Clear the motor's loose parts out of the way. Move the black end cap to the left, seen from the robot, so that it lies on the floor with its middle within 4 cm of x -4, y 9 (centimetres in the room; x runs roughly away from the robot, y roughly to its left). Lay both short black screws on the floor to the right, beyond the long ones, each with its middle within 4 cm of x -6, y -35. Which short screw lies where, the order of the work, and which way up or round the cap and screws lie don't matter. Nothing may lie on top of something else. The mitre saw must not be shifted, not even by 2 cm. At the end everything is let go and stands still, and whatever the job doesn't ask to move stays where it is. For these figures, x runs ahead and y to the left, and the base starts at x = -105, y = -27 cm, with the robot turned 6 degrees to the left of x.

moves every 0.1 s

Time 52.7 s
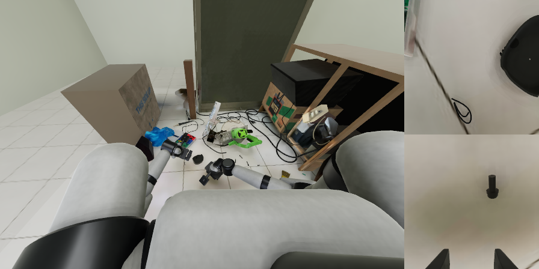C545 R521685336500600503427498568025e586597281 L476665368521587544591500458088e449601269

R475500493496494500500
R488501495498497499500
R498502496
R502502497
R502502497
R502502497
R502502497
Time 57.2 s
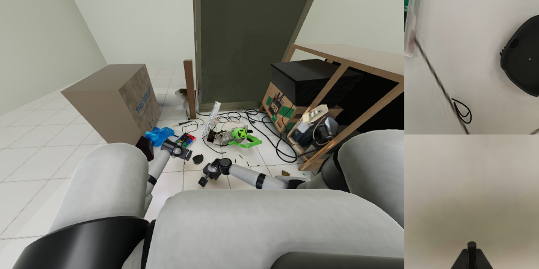C545 R521688336502600500422501563003e584597283 L476665368521587544591500458088e449601269

R497499500
R497500499
R497500500
R497499500
R497500500
R497500500
R497500499
R498500499
R498500499
R497500500
R507499503502504501500
R519498506504507501500
R537497510507511501500
R550499512508515501500
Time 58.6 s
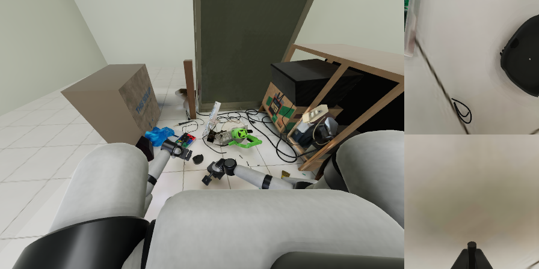C545 R530686339502600506429497570003e589596280 L476665368521587544591500458088e449601269

R558499514509517500500
R557499514510516501500
R555499512510515501500
R557500512510516500500
R556501512510516500500
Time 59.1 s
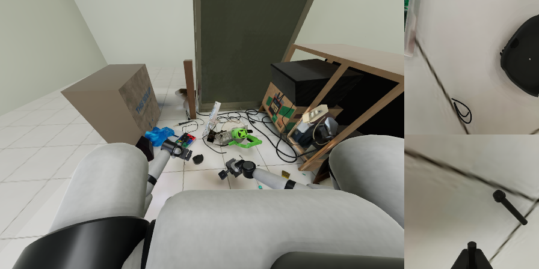C545 R559685347507597522451484586003e602592272 L476665368521587544591500458088e449601269

R555501512510516501500
R555501512510516501500
R556500512510516501500
R557502512508512501500
R560504512506509500500
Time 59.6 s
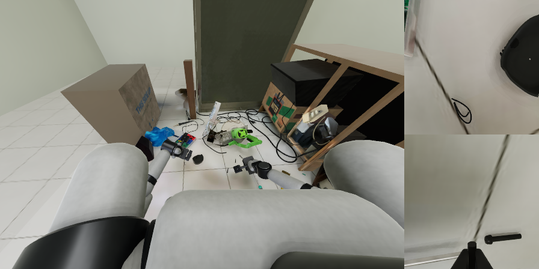C545 R588685355513593535473470591003e607590268 L476665368521587544591500458088e449601269

R555508512503505500500
R543511512
R526514511
R513512515
R501510513
